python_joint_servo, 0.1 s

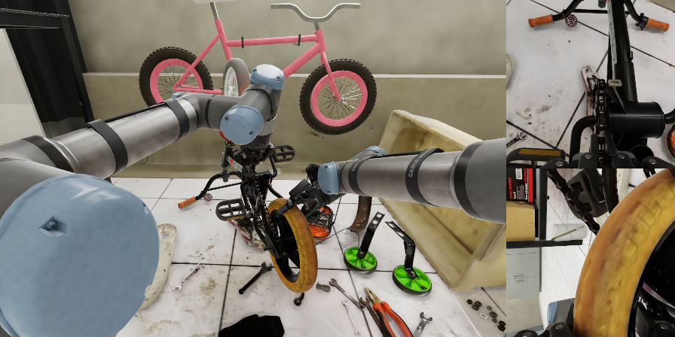R joints -87 -93 -114 -80 154 -19, 428 -197 266, -18 89 -42, 8 -41 -91, 54. L joints -123 -113 -66 -73 105 -47, 582 -124 345, 40 6 -92, 26 -96 5, 9. Camera -127 -11 705, 88 -15 -45, -17 -99 0
right.servo_j([-1.513, -1.628, -1.989, -1.394, 2.687, -0.335])
right.gripper.move(0.054)
left.servo_j([-2.151, -1.977, -1.151, -1.271, 1.840, -0.821])
left.gripper.move(0.009)

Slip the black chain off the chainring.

right.gripper.move(0.014)
left.servo_j([-2.059, -1.935, -1.198, -1.242, 1.661, -0.777])
left.gripper.move(0.000)
